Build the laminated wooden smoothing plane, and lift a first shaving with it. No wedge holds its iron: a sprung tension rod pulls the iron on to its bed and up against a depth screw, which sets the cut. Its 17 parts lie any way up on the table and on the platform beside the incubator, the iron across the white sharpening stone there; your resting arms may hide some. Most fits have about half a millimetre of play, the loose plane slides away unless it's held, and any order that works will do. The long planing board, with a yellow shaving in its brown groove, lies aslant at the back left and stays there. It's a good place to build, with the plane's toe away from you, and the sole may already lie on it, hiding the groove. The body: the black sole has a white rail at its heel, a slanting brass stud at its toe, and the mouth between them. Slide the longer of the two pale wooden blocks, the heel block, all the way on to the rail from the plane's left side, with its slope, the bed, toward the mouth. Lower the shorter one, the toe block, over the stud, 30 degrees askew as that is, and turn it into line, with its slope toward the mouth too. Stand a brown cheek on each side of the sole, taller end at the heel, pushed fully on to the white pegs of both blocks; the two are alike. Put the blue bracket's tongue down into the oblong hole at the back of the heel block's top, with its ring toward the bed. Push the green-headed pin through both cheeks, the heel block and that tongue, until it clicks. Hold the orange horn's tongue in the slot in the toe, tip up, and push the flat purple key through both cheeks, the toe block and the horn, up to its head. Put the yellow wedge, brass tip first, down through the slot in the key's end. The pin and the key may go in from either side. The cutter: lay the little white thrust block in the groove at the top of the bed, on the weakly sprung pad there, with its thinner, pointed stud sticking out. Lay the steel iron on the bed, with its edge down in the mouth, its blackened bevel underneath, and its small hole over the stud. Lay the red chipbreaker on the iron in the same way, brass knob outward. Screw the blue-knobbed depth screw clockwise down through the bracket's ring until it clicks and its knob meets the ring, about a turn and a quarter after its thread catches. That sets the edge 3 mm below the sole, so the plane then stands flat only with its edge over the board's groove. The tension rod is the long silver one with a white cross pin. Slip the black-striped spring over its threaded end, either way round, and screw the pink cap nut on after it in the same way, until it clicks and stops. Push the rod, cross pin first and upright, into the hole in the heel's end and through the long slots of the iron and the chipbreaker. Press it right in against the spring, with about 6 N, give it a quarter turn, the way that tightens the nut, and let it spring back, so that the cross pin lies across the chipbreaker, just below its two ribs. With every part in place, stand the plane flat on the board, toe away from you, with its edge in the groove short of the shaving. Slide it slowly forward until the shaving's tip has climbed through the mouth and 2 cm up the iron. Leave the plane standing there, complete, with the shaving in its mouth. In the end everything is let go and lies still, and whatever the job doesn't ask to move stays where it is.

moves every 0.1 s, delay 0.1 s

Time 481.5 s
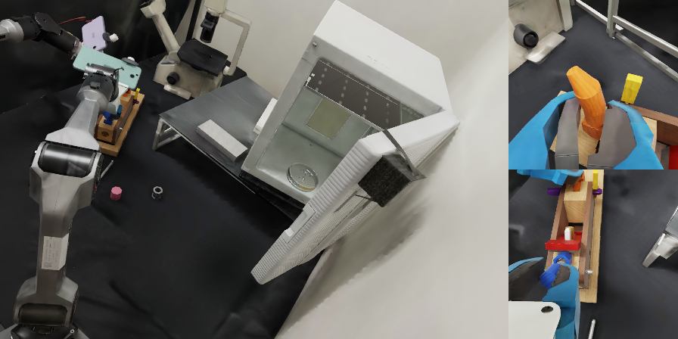C541 R453681460498576565600502500021 L457690514581550531535502406023

R500503505
R500504504
R500504504
R501504504
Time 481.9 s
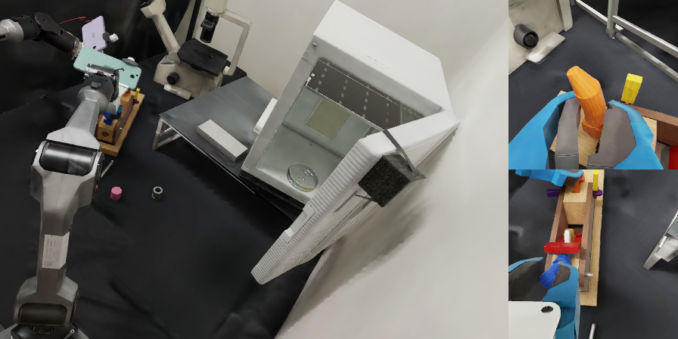C541 R452682461498576565600502500021 L457690514581550531535502406023

R501504504
R501503503
R501502503
hold
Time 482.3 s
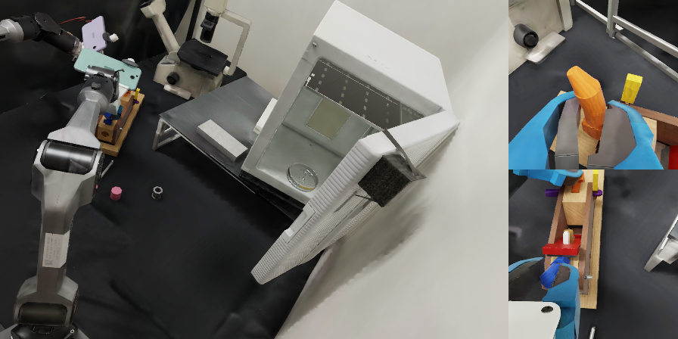C541 R452683462498575566600502500021 L457690514581550531535502406023

hold
hold
hold
hold
R501501501500500500516
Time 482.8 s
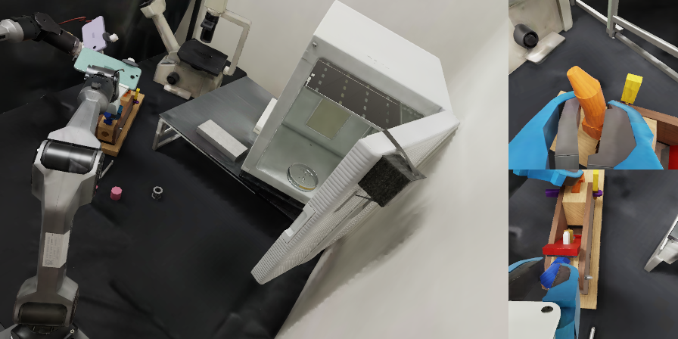C541 R452683462498576565600502500021 L457690514581550531535502406023

R501501501500500501516
R501501500500500501512
R499499498
R497498498
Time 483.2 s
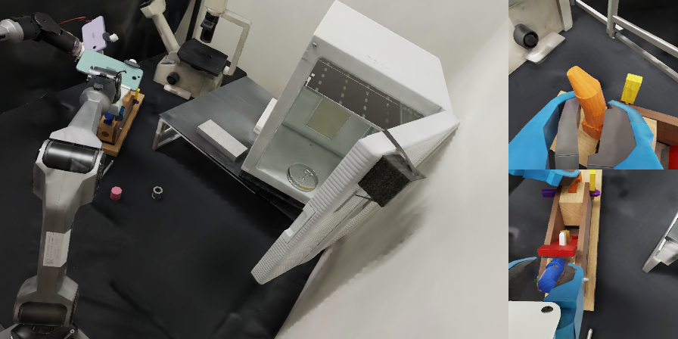C541 R454684463498576565600502500036 L457690514581550531535502406023

R497498498
R497498498
R498501496500501498500
R498504495499503497500
R499504496499503497500
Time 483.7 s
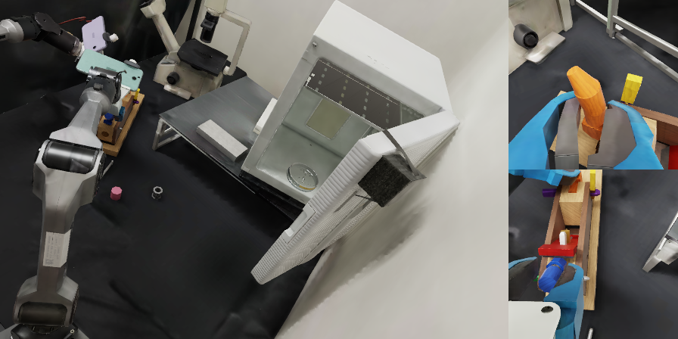C541 R454684463499576565600502499036 L457690514581550531535502406023

R499502497499485482500
R501502497499467468500
R501502497498454456500
R501503498498450453500
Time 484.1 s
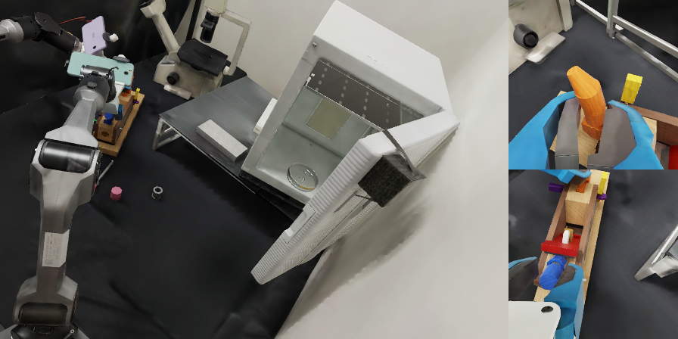C541 R453683462501575566594477525036 L457690514581550531535502406023

R501505498498449451500
R502505498497448451500
R502504499497448450500
R502505498497448450500
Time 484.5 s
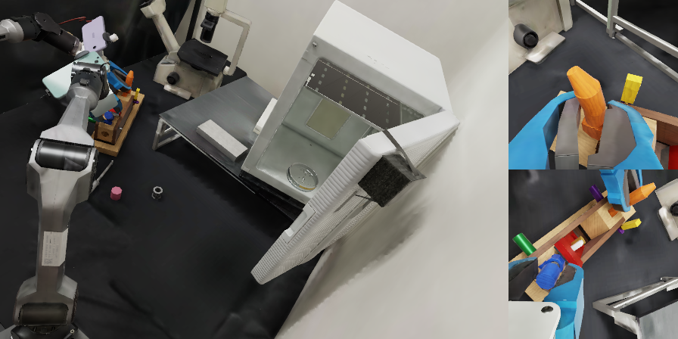C541 R453683462501575566543440568036 L457690514581550531535502406023

R502504499498448451500
R502505498498448451500
R502502499499448451500
R501497501500448451500
